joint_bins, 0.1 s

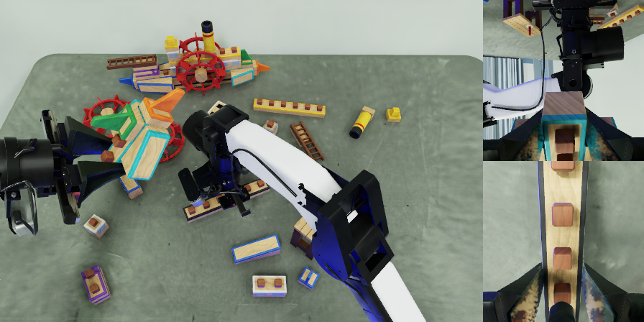R joints 43 141 130 -77 1 -72, 367 20 40, 1 0 -100, 91 41 1, 31. L joints -5 64 76 -55 49 -139, 265 151 330, 40 -79 -47, 90 43 4, 31. Camera -7 -8 715, 57 0 -82, 1 -100 0

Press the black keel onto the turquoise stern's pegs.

135 126 125 129 129 106 0 130 123 131 126 127 128 0
